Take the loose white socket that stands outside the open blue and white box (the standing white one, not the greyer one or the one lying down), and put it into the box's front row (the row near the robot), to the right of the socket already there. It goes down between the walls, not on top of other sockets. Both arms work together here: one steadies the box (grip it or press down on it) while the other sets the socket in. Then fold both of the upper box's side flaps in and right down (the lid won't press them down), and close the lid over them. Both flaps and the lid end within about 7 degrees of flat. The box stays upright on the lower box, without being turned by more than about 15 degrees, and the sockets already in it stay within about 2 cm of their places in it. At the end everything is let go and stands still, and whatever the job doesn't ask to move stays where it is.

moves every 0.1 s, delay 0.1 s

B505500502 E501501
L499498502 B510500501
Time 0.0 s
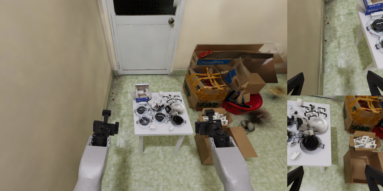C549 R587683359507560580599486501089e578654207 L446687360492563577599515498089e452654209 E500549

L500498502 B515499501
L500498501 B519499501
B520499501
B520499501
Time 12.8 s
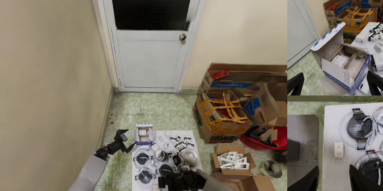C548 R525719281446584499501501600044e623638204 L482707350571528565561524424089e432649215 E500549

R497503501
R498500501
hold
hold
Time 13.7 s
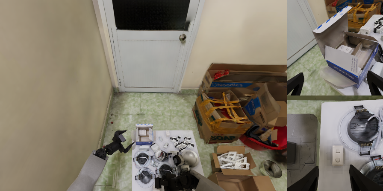C548 R521729283446584499500501600044e616642207 L478716353570529566561525425089e434649221 E500549

R492513505 L508509506
R492513503 L507510505
R496514502 L506510504
R495511501 L507504502
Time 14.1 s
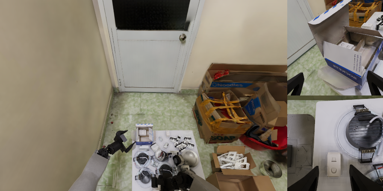C548 R518735284446584500501501600044e611644208 L479721355570529566561524425089e437649226 E500549

R494508501 L506501500
R495507502 L504500500
R497504501 L504501499
R498505500 L504501498
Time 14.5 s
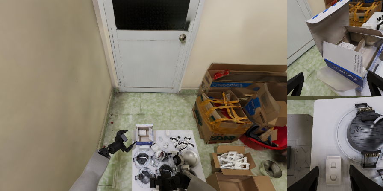C548 R516738284445584500501501600044e609645209 L480721356570528566561524425089e438649227 E500549

R497506500 L504500499
R496507501 L504500499
R496506500 L503500499
R497503501
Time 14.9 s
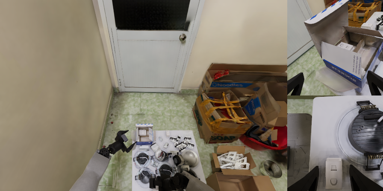C548 R516740284446584500501501600044e607646210 L480721355570528566561524425089e438649227 E500549

hold
hold
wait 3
R500500500500499500494
R500500500500499500494
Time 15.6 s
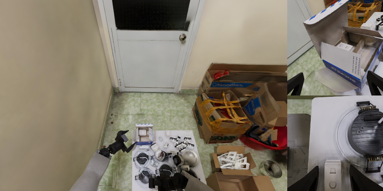C548 R515741285445584500500501600044e606646210 L481721355570528566561524424089e438649227 E500549

R500500500500500500488
R501500500500500500488
R501500499500500500488
R500500499500500500488
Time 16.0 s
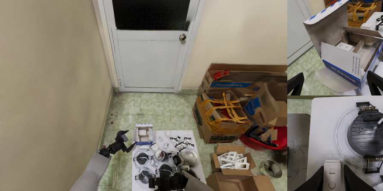C548 R515741285445584500500500600027e606646210 L481721355570528566561524424089e438649227 E500549

R500500499500500500488
R500500500500500499488
R500500500500500499494
R500500500500500500494
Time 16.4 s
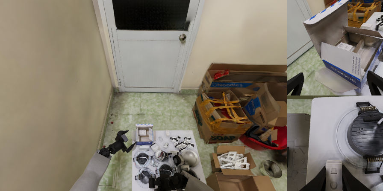C548 R515741285445584500500500600021e607646210 L481721355570528566561524424089e438649227 E500549

R500487500500500500494 L503500503
R500474501500500500504 L507501506
R498468506500507500500 L510501509
R502472511500514500500 L511499511
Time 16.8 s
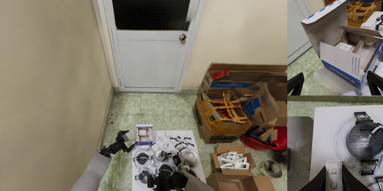C548 R513734285445584500501500600021e608646209 L482722356570529565561524424089e439649228 E500549

R501476513500518500500 L509499509
R497477510499518501500 L506501507
R496479513499519501500 L503504504
R492479517500519501500 L501505502
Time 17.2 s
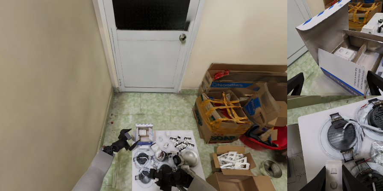C548 R516725292448585514525500597021e607646203 L485723359570528565561524424089e441649231 E500549

R490483522500518501500 L499504500
R490486526499518501500 L499504499
R490489530499519501500 L499505498
R490490532500519502500 L499505498
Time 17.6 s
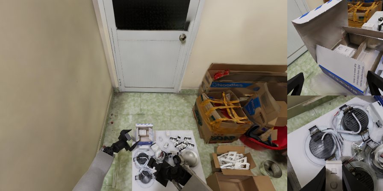C548 R514719303454585527550499587021e597649199 L485724358570528566561524425089e442649232 E500549

R488491531500519502500 L499504498
R488492529499519501500 L499504498
R488492530499519502500 L499504499
R487491531499518502500e441503502 L499504499
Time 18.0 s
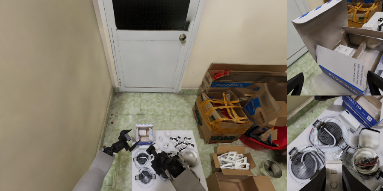C548 R513716316463584540571498570021e580652199 L485724358570527566561525425089e442648233 E500549

R489491532499519502500e439501505 L499504498
R490493520499512501500e464500506 L499504498e500500500
R489496507499505502500e490500506 L500503499e500500501
R494496514500508501500 L499502500
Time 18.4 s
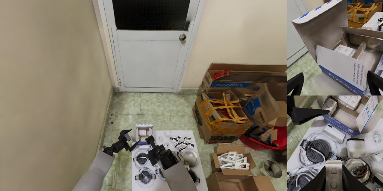C548 R509712326470583546584500555021e563652201 L485724358570527566561525425089e442648233 E500549

R505499515500508499500e490500508 L499502499e500500501
R501498510500504500500e499500508 L499502499e500500500
R490495501e510501508 Le500500501
R499496514500508499500
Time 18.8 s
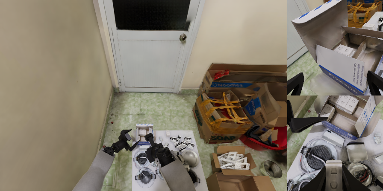C548 R508712329472584547587501549021e561652203 L485724359570527566561525424089e442648233 E500549

R504497515500508499500e490499509 Le500500501
R498495511500504500500e498500510 Le500500501
R488491515500507502500
R500496515500508500500e488499510 Le500500501
